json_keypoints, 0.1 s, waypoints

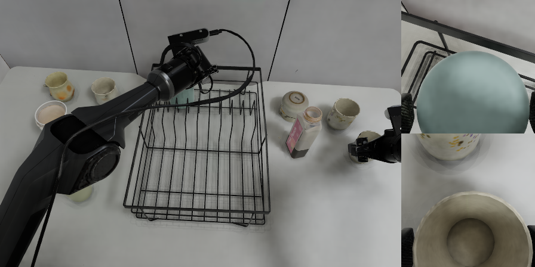R 405 -412 56, 55 10 -83, 18 -98 0, 77. L 544 60 108, 57 20 -80, 34 -94 0, 79. Camera 2 -28 686, 55 4 -84, 7 -100 0
{"right": {"points": [339.0, -424.4, 155.8, 396.1, -364.8, 56.3, 413.2, -460.0, 56.0]}, "left": {"points": [476.2, 35.8, 203.6, 561.3, 13.7, 108.0, 527.3, 106.8, 107.6]}}

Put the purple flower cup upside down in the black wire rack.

{"right": {"points": [339.9, -424.7, 158.0, 398.7, -378.1, 57.8, 411.0, -448.3, 57.7]}, "left": {"points": [476.8, 44.6, 224.1, 561.1, 23.9, 127.6, 526.1, 116.6, 128.0]}}
